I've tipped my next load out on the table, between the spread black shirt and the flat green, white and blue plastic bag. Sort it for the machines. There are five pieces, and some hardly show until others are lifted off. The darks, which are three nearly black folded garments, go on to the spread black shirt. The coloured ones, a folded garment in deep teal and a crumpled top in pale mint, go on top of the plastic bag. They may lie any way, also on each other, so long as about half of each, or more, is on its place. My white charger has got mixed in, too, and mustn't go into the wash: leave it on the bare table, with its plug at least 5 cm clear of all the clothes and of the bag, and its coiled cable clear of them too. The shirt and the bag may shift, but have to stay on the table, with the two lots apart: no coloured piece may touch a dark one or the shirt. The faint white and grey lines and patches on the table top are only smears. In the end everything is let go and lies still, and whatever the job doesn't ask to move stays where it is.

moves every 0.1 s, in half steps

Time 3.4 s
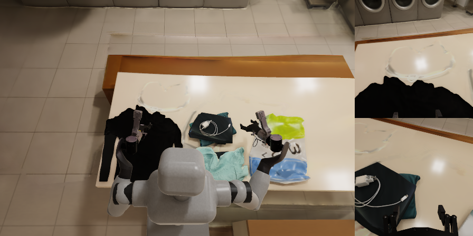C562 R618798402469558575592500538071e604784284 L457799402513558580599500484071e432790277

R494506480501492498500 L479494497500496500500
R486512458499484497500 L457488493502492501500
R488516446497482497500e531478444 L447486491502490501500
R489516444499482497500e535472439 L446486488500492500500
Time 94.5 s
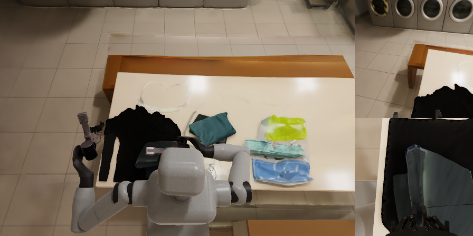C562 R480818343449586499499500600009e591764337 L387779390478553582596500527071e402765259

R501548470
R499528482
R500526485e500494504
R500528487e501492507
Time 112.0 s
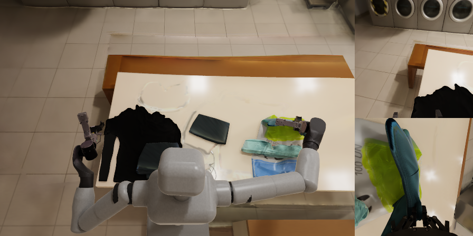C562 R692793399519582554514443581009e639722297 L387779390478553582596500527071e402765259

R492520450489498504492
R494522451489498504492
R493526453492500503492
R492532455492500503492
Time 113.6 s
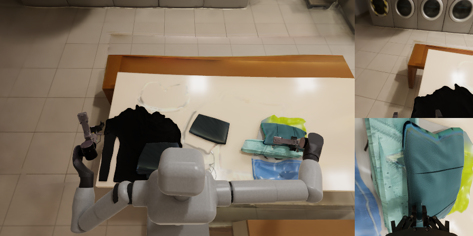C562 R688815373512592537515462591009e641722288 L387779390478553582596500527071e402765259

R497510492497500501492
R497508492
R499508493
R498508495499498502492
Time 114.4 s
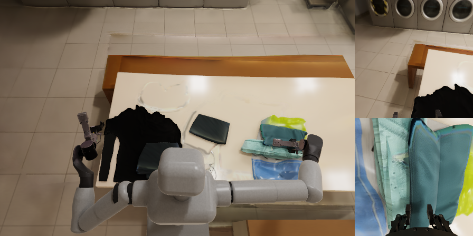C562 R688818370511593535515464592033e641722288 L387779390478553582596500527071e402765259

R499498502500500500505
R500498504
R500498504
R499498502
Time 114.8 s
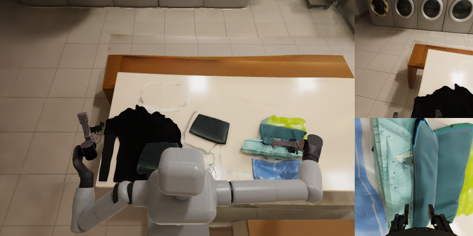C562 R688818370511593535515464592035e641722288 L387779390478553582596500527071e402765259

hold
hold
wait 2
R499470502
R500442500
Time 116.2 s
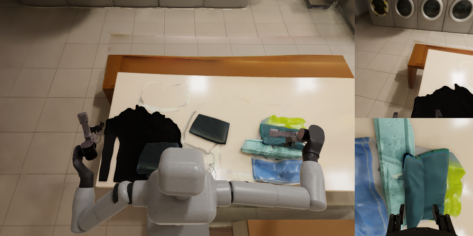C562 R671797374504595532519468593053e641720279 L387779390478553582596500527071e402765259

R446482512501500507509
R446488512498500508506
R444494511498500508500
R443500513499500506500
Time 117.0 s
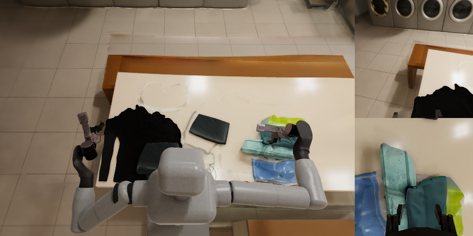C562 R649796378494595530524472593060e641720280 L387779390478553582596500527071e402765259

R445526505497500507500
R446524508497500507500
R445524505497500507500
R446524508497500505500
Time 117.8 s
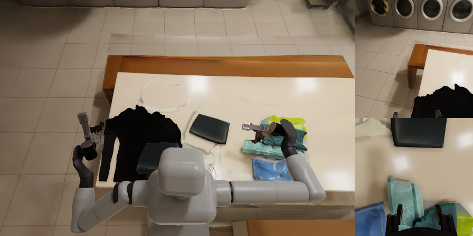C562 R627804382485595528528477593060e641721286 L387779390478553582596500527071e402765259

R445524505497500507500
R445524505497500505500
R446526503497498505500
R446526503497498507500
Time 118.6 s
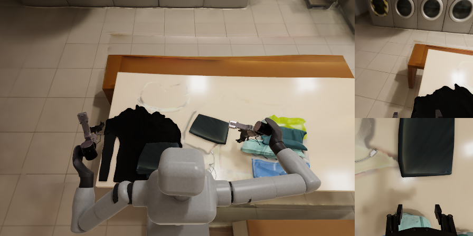C562 R606812386477594526531482593060e640723296 L387779390478553582596500527071e402765259

R446526503497500505500e494526522
R443530500496500509500
R443528500496500509500
R446522508499500506500
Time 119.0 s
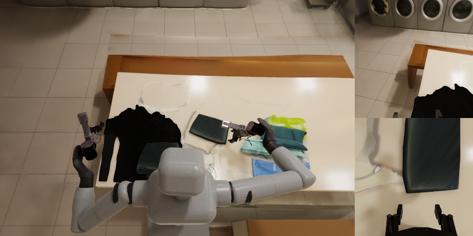C562 R595816387472593525533485593060e638727300 L387779390478553582596500527071e402765259

R448522507497500505500
R443522504497498507500
R444522507497500507500
R448524507497502507500
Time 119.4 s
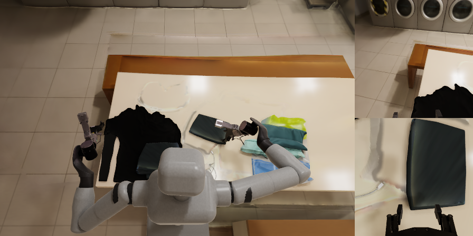C562 R584820389468592523533488593060e637730306 L387779390478553582596500527071e402765259

R448524507497500505500
R448524507497500505500
R467514505
R472512503498500504500
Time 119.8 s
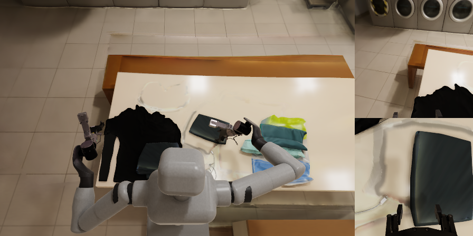C562 R576823390465591522534490594060e634733311 L387779390478553582596500527071e402765259

R471514504
R468514503498500504500
R479510502e494518504
R485508504501502503500e495518502
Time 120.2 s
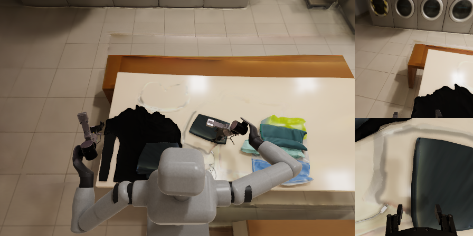C562 R571825391463590522534491593060e633735313 L387779390478553582596500527071e402765259

R482510501498502504500
R483510499
R487508500
R488508501499500502500
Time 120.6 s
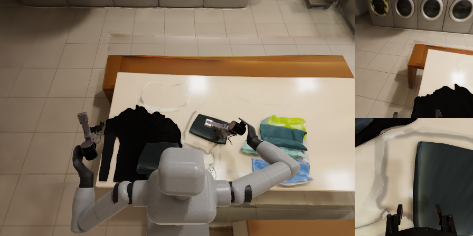C562 R568826391462590522535492593060e632737314 L387779390478553582596500527071e402765259

R488506501
R488506503
R490506502
R496504500
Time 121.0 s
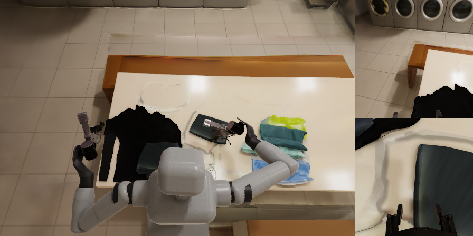C562 R566827392462590522535492594060e631738315 L387779390478553582596500527071e402765259

hold
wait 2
R489522504
R481540509
R476552504
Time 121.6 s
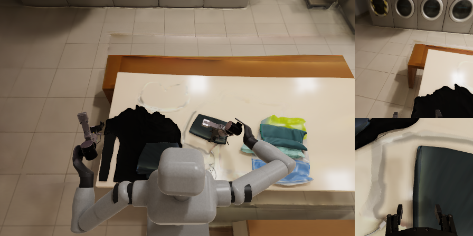C562 R564831393462590522535492593060e629740317 L387779390478553582596500527071e402765259

R481550502
R489536499
R495530497
R499530497
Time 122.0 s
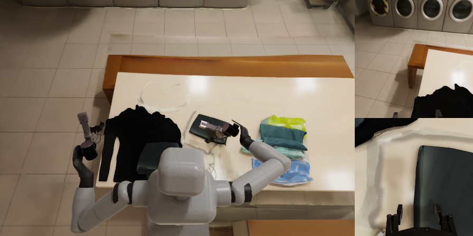C562 R561838394461590522535492593060e627744320 L387779390478553582596500527071e402765259

R500530496
R499518497
R499516497
R501516498
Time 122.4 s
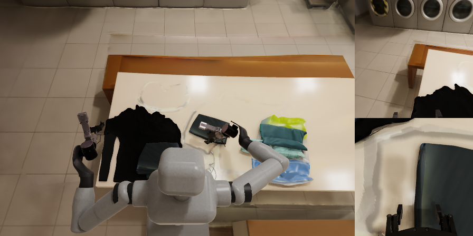C562 R561842394461590522535492593060e626745321 L387779390478553582596500527071e402765259

R502516496
R500514496
R500516496
R500516496
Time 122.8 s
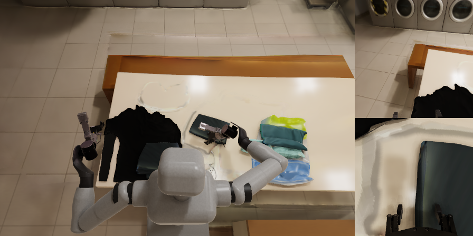C562 R561844394462590522535492593060e625746321 L387779390478553582596500527071e402765259

R502512496
R501506498499500502460
R502506496499500502460
R500506491498500499460
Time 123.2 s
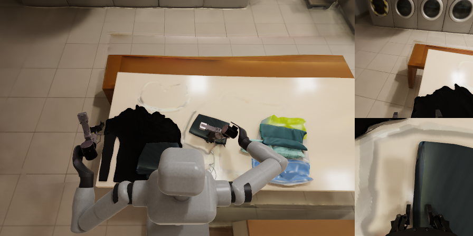C562 R561844395461589523536492593023e625747321 L387779390478553582596500527071e402765259

R501508489498498499471
R500506491498498499484
R502504496498500499491
R502504496498500499491
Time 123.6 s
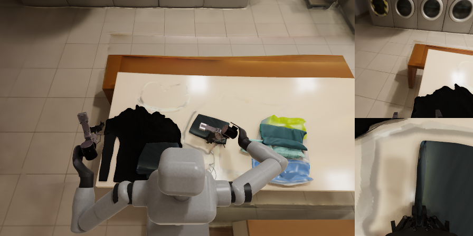C562 R561845394461589522535492593010e625747321 L387779390478553582596500527071e402765259

R502502496498500499491
R502502496
R502502496
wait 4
R496474498
R494446499499498502491
R486406511502498505491
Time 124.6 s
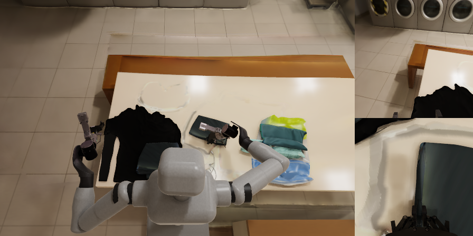C562 R561840391461590519534495594010e626744320 L387779390478553582596500527071e402765259

R484382521504498506491
R477370525506498507492
R477370525506498507491
R467372524504498506491e504482502
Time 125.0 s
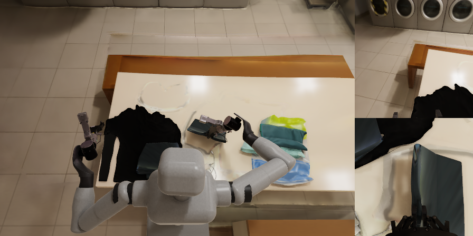C562 R558818393459589517534498594010e629737320 L387779390478553582596500527071e402765259

R459374527505498504491e497488512
R442380530506496507492
R432386532506496507492
R422394535506496507492
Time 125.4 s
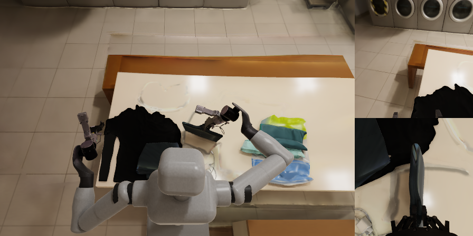C562 R547797396456589515533500595010e626735325 L387779390478553582596500527071e402765259

R418398535506496507492
R425416534504498506492
R433430531505498504492
R442448526505498504492
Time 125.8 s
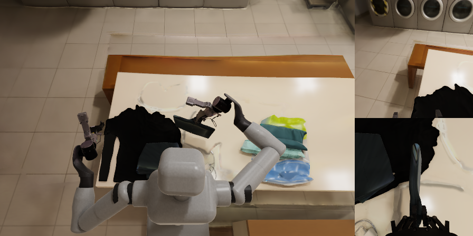C562 R534785401454588514531501595010e619732334 L387779390478553582596500527071e402765259

R443456524506498505492
R444466525507498503492
R441468523510496502492
R441474523511496501492
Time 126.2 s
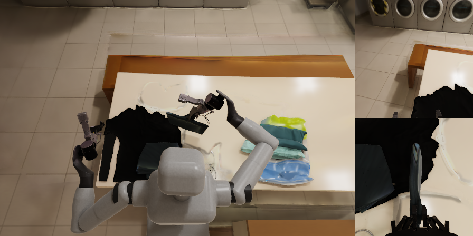C562 R523781404454587516530498595010e612732340 L387779390478553582596500527071e402765259

R441478523511496501492
R441482523511498501492
R441486523509498500492
R440488521508496502492e460490525
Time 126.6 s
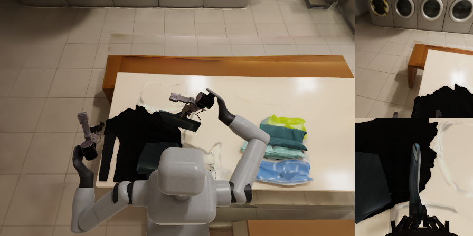C562 R512781407454587519528493596010e603733346 L387779390478553582596500527071e402765259

R442488521510496502492e460488524
R443490522511498501492
R440490521509498500492
R440496516509496500492
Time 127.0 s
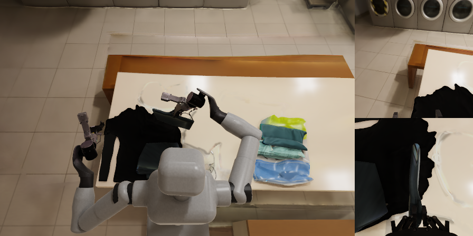C562 R501782411455586523526488596009e595733350 L387779390478553582596500527071e402765259

R442502515511496501492
R448514507505498503492
R453526498
R465534490499498506492e487516500
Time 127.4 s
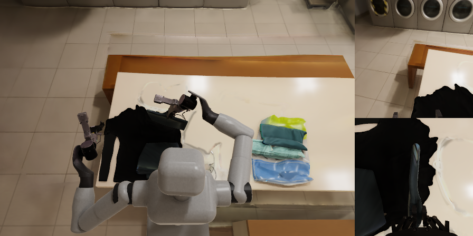C562 R492787411455586524525487596009e588736352 L387779390478553582596500527071e402765259

R476538485498498508492e500518496
R491542482
R489540477497500505492
R486534469497498507492
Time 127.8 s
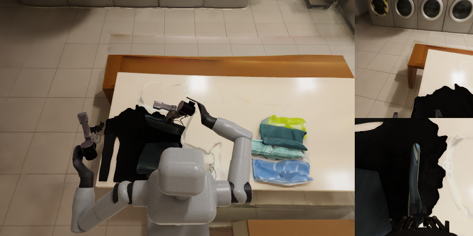C562 R489797406453585522525489596009e588741350 L387779390478553582596500527071e402765259

R485528466497500507492
R484518459497500507492
R484512453497500507492
R484506453499500506492
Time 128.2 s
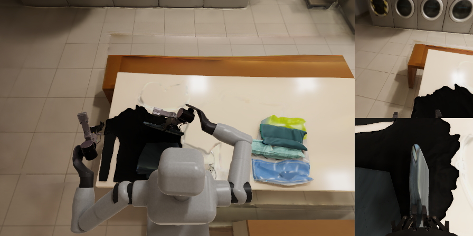C562 R487802396450584519525493597009e590748347 L387779390478553582596500527071e402765259

R482500452499500506492e511516490
R482498450497500507492e511512490
R484500453499500506492
R482504452497500505492
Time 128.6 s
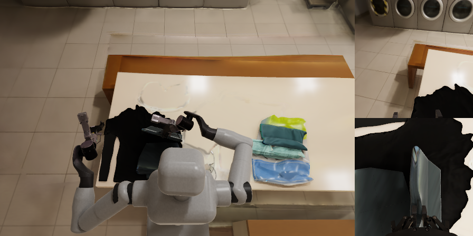C562 R484805385448584517525496597009e592752345 L387779390478553582596500527071e402765259

R481504451497500507492
R481508456498500508492
R481514456497500507492e507510490
R483520461e503504497
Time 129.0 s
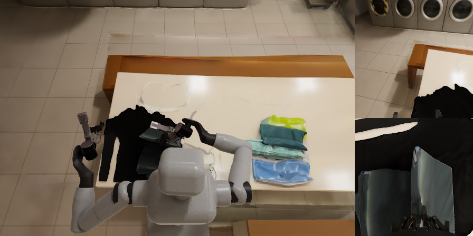C562 R481809375445583514525500597009e592757342 L387779390478553582596500527071e402765259

R488526468501500498492
R488530468
R485534466501500498492
R487538472501500498492e489506499
